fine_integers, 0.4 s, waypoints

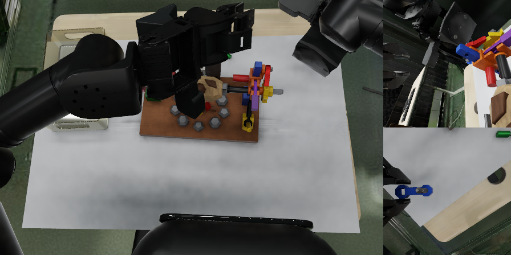R 548 -252 87, 22 -10 -97, 76 -60 24, 23. L 507 -49 294, 65 -65 -39, 55 76 -35, 22. Camera 137 8 821, 29 6 -96, 1 -100 -6
54773,-25204,8738,26440,12870,2306,2277,50690,-4948,29384,4042,20117,-7589,2176

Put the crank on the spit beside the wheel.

51973,-26711,13056,20170,15843,6029,0,50642,-4978,29378,4042,20112,-7593,2268
